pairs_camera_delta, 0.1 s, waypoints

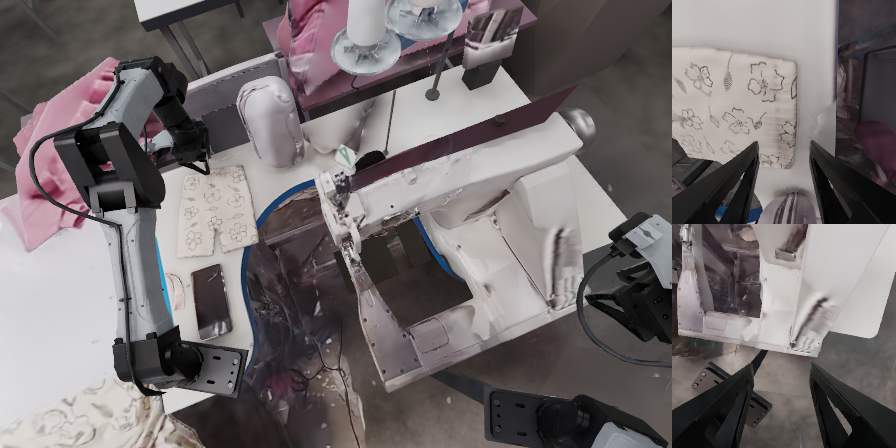R 388 91 432, -11 10 99, 85 -51 14, 60. L -336 -157 788, 11 52 85, -16 -83 53, 53. Camera 712, -7 -34 -94

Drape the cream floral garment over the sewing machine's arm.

R: position x=-1 y=+1 z=-1 rotation rx=+0.2 ry=+0.1 rz=-0.3 grip=+1 | L: position x=+4 y=-1 z=-7 rotation rx=-0.9 ry=-0.2 rz=+0.3 grip=+1
